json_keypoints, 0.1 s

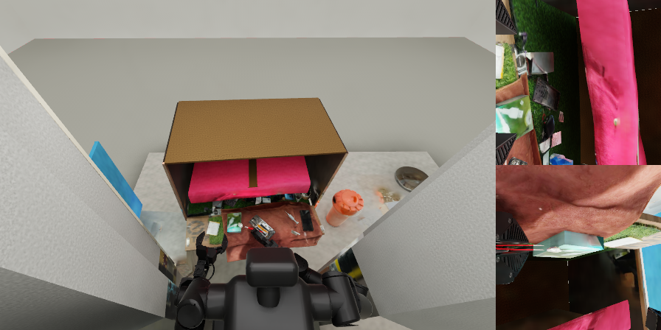R 408 24 34, 73 66 -17, 18 6 98, 10. L 369 241 135, 95 -12 -29, -13 -99 -1, 108. Camera -93 61 1262, 64 0 -77, -1 -100 0
{"right": {"points": [319.5, -55.3, 54.2, 404.9, 22.7, 18.9, 410.3, 24.4, 48.6]}, "left": {"points": [255.5, 255.3, 170.6, 361.1, 177.5, 134.8, 377.6, 304.3, 136.1]}}

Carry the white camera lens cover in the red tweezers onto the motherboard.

{"right": {"points": [319.2, -53.1, 54.9, 404.4, 25.4, 20.5, 409.5, 27.0, 49.0]}}
